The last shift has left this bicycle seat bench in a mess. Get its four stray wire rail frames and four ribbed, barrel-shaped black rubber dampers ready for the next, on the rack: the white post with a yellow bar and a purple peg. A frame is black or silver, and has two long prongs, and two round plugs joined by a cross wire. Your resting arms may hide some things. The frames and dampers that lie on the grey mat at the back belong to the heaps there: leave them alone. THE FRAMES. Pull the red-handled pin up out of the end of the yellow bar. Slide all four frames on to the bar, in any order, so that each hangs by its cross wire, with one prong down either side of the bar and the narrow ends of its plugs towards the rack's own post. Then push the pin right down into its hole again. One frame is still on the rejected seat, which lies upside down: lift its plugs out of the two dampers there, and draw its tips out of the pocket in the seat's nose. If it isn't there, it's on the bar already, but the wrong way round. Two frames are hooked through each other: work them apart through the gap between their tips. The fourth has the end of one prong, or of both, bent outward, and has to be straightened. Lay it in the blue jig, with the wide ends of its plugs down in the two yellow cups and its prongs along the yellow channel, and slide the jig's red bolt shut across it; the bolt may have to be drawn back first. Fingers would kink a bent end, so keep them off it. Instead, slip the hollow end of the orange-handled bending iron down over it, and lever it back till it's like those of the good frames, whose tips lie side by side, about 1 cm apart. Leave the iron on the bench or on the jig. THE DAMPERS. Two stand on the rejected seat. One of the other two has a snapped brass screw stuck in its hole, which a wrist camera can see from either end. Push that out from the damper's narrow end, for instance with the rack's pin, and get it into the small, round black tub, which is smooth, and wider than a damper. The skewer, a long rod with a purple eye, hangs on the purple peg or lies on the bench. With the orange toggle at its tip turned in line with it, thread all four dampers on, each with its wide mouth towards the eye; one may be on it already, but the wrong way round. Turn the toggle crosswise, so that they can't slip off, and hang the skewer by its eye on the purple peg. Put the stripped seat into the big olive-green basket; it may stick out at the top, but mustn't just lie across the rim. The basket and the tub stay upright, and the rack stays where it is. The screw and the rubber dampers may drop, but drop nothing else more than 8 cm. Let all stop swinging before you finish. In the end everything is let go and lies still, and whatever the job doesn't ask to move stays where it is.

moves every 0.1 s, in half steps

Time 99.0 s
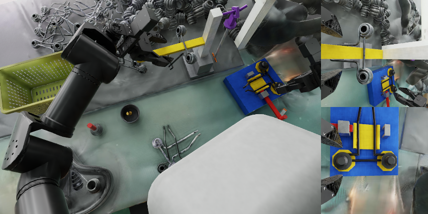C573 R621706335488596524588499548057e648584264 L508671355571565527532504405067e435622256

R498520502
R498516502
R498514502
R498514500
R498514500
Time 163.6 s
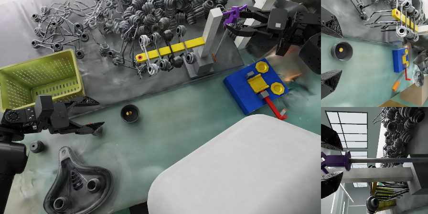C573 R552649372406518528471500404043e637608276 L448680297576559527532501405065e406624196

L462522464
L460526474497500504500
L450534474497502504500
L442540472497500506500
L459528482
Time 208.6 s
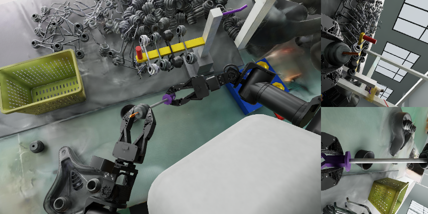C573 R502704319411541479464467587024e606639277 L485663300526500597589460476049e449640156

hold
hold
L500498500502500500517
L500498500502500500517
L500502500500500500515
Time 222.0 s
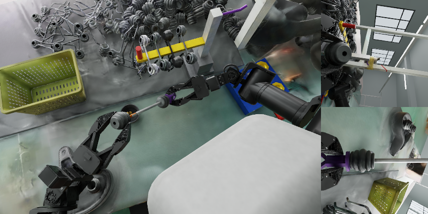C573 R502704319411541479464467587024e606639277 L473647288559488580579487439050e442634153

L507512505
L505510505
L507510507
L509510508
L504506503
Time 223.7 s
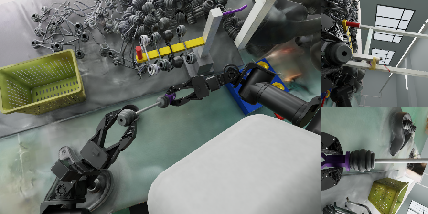C573 R502704319411541479464467587024e606639277 L476652291559487580579487439050e444639156

L504508503
L505510505
L507508505
L507508504
L504504503
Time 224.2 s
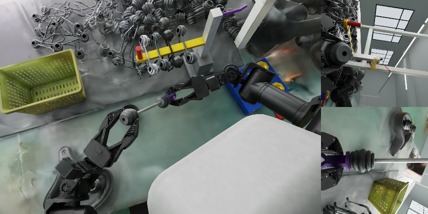C573 R502704319411541479464467587024e606639277 L477654292559486580579487439050e445640158

L504506503
L505508505
L507508505
L506506503
L506506503
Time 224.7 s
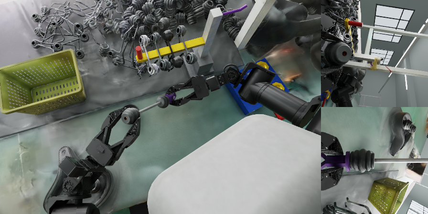C573 R502704319411541479464467587024e606639277 L478656293559486580578487439050e446642159

L506508503
L507508505
L506506503
L506504503
L506506503
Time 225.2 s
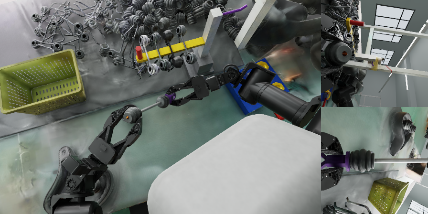C573 R502704319411541479464467587024e606639277 L480658294559486579578487439050e447643161

L507508505
L505506505
L504506503
L506508503
L507508505
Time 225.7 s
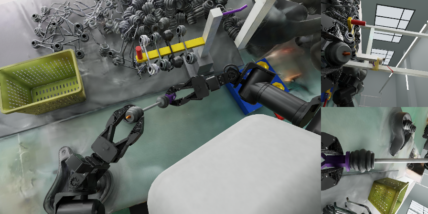C573 R502704319411541479464467587024e606639277 L481660296559486580578487439050e448644162

L506504503
L504506503
L505508505
L507508505
L506504503
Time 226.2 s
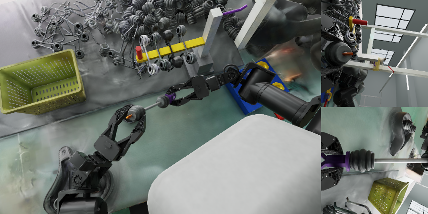C573 R502704319411541479464467587024e606639277 L482661297559486580578487439050e449645163

L506506503
L505508505
L507508505
L506504503
L506506503
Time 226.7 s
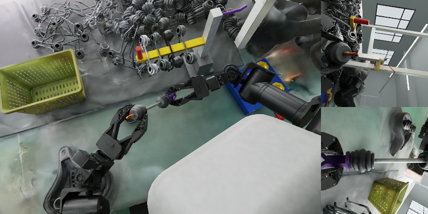C573 R502704319411541479464467587024e606639277 L483663298559486580579487439050e450647165

L505508505
L507508505
L504504503
hold
hold
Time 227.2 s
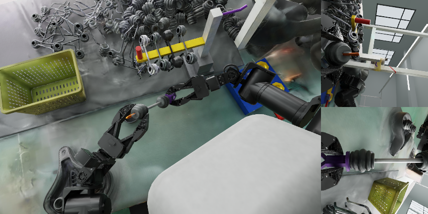C573 R502704319411541479464467587024e606639277 L484664299559486580578487439050e451647166

hold
hold
L500500500500500500517
L500500500500500500517
L500500500500500500514
L500500500500500500507
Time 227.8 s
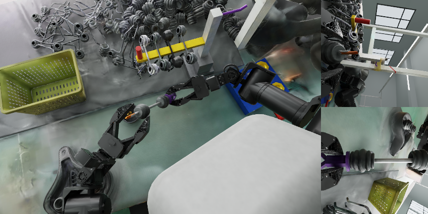C573 R502704319411541479464467587024e606639277 L484664299559486579578487439064e451647166

hold
hold
hold
hold
L482506476
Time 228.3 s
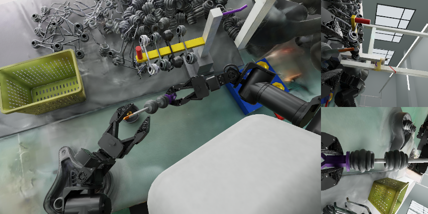C573 R502704319411541479464467587024e606639277 L484664298559486579578487439065e450647165

L465510452
L454520442
L454526444490504508500
L454532444483508513500
L455526448485508515500
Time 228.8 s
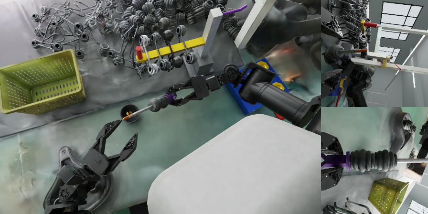C573 R502704319411541479464467587024e606639277 L473669285563494578577487437065e444639157

L459528447485508515505
L457528447483510515505
L455530446483510513500
L455528448485508513500e480466480
L455532446485508513500e485468481
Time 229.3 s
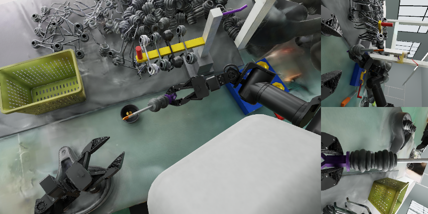C573 R502704319411541479464467587024e606639277 L463676271569513571572487432069e435628151

L453528448487508514500
L454528446485508513500
L454526446485508513500
L454526446485508513500
L452526446485508513500
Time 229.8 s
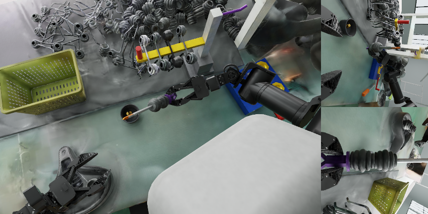C573 R502704319411541479464467587024e606639277 L452683258572529563568487428069e430620148

L452526444485508513500
L452524444485508513500
L454526446483508513500
L455530448483508515500e493482495
L459530451485508513500e496488497
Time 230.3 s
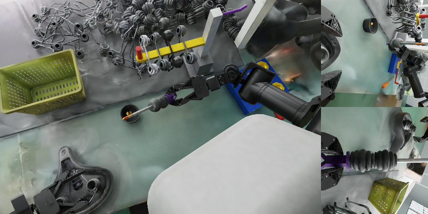C573 R502704319411541479464467587024e606639277 L442690244573545552564484425069e426613146

L471516472492504509500
L476516477493504507500
L480518476493506507500
L480518476493504507500
L483514480493504507500
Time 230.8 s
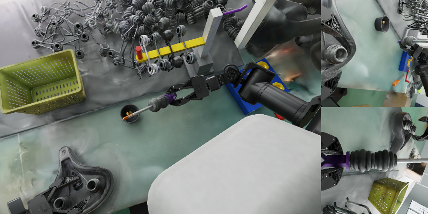C573 R502704319411541479464467587024e606639277 L436694238572553546562483423069e425611147

L485512483495502505500
L488510487495502503500
L490508488
L492506490497502504500
L492508490
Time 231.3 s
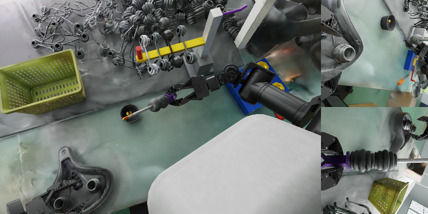C573 R502704319411541479464467587024e606639277 L434696235571556543561483423069e424610147

L491506492497502504500
L491506492
L495504495
L497502495
hold
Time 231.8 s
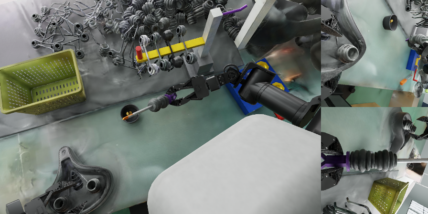C573 R502704319411541479464467587024e606639277 L433697234571557542561482422069e424610147

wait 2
L515514507498500502500
L526522515499502504500
L531520518
L526518515
L520514512
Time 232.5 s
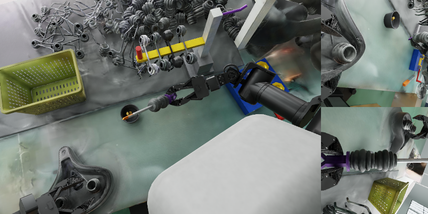C573 R502704319411541479464467587024e606639277 L438702237570559541560483422069e423612148

L517510509
L513510509
L511508508
L509508508
L509508508
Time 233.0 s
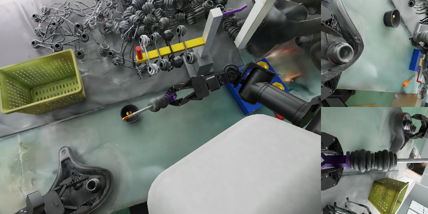C573 R502704319411541479464467587024e606639277 L441704238570558541560483422069e423614149

L509508506
L509506506
L506504503
L504500503
hold
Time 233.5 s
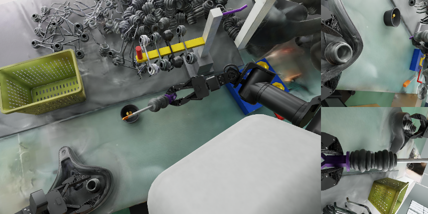C573 R502704319411541479464467587024e606639277 L442705239570559541560483422069e423614150

hold
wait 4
L500500500500500502460
L500500500500500502460
L500500500500500500460
L498500500500500500460
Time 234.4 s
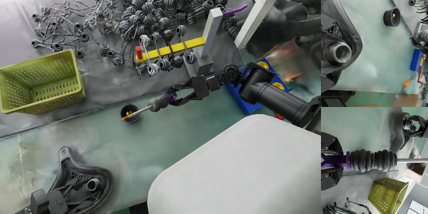C573 R502704319411541479464467587024e606639277 L442705239570559541560483422049e423614149

L498500500500500500460
L498500500500500500460
R505492485491510506490 L498480502
R510484469479522514490 L495462505
R517486454475524515490 L496446509501504504490
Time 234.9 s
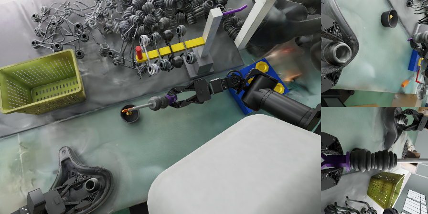C573 R503701316407533485476473593024e611640272 L442700240569559541560484422049e423611148

R517486452475524513490 L498440510500508508490
R515482454477524512490 L506432513501516515490
R517484454480524510490 L507430516502522521490
R513488464484516507490 L508444514503518517490
R514488462485516505490 L510448522509514518490
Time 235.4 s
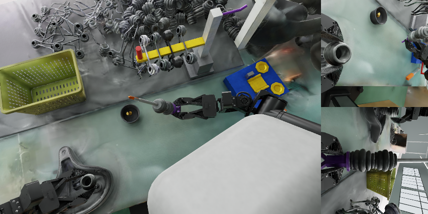C573 R506696307402522500498490599023e623638260 L443685244566568533551492414049e421604147

R513482464483522505490 L515446527514514521490
R512488460483516503490 L517448528515510517490e514500489
R512486460483518503490e533484458 L516454532519508516490e519506485
R514480460481524502490e538478452 L520448543525508517490
R512486462485516501490 L518460534520506514490
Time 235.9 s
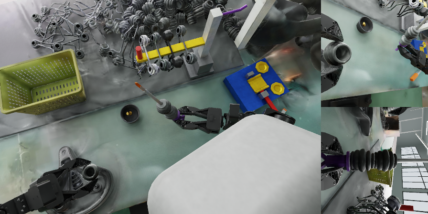C573 R509692298403520516518505598023e632633250 L448673252557572539542514411049e424603144

R512486462486518499490 L518462534522504514490
R514480460482526499490 L520456543528504516490
R508484459486514499490 L519466528520504510490
R507486463484516497490 L519466530522504512490
R513484466481526494490 L522458543529504516490
